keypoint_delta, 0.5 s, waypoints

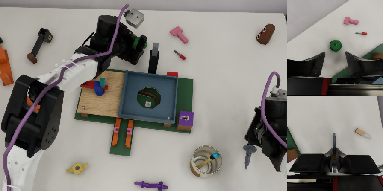R 356 804 286, 24 79 57, 92 1 -40, 12. L -3 808 587, 53 49 69, 79 1 -61, 77. Camera 863, 4 90 44, 100 -4 0

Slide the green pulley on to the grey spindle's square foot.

R500500500511501494489500504 L524517516495502510488504501
